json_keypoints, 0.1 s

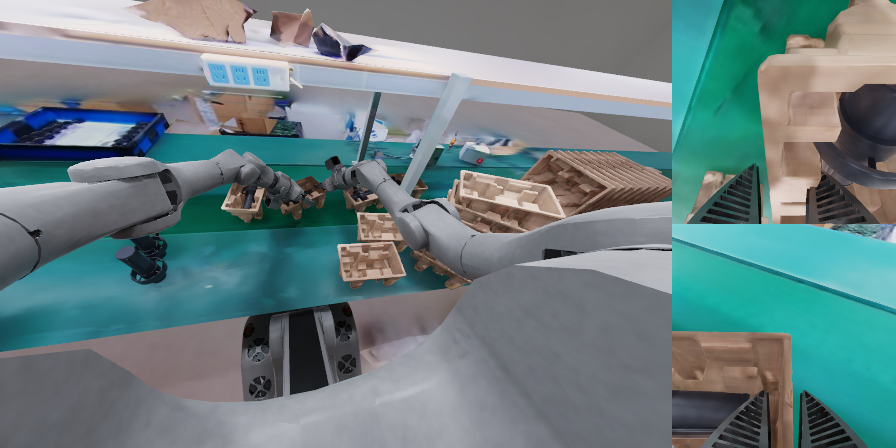R 633 -141 88, 65 34 -68, 46 -89 0, 26. L 538 -85 87, 33 -61 -72, 88 47 0, 41. Base. Head -14 51. Camera -109 11 704, 61 -23 -76, -21 -97 12
{"right": {"points": [555.3, -181.9, 169.7, 622.5, -120.7, 88.0, 643.8, -161.7, 87.9]}, "left": {"points": [498.9, -11.8, 173.1, 565.2, -70.7, 86.7, 511.3, -99.5, 86.6]}, "base": [0.0, 0.0, 0.000], "head": [-0.247, 0.886]}

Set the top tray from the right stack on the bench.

{"right": {"points": [552.4, -182.4, 190.1, 619.1, -120.0, 108.5, 642.0, -163.7, 108.8]}, "left": {"points": [493.6, -10.8, 187.9, 559.9, -69.8, 101.3, 505.1, -98.9, 101.4]}, "base": [-0.2, 0.0, 0.000], "head": [-0.247, 0.884]}
